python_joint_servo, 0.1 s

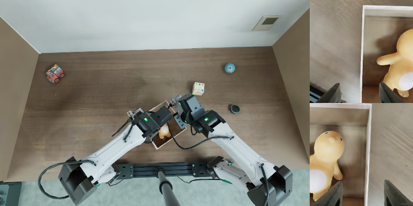R joints 32 74 54 -45 -1 -2, 255 -84 159, 35 25 -90, 57 -82 -1, 37. L joints -51 84 68 -73 -10 -84, 183 77 160, 13 10 -99, 57 -82 -1, 37. Camera 60 39 903, 33 -1 -94, -3 -100 0
right.servo_j([0.554, 1.289, 0.949, -0.780, -0.018, -0.037])
right.gripper.move(0.037)
left.servo_j([-0.894, 1.473, 1.190, -1.276, -0.169, -1.467])
left.gripper.move(0.037)

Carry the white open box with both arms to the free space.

finish()
